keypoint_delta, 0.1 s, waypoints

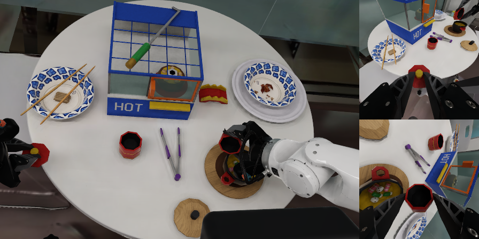R 273 739 413, -43 72 53, -53 -69 50, 55. L -183 731 341, 50 72 48, 69 1 -72, 16. Camera 856, 16 83 53, 98 -19 0

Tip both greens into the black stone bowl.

R437494519457479480511539455 L500500500490500511512500488
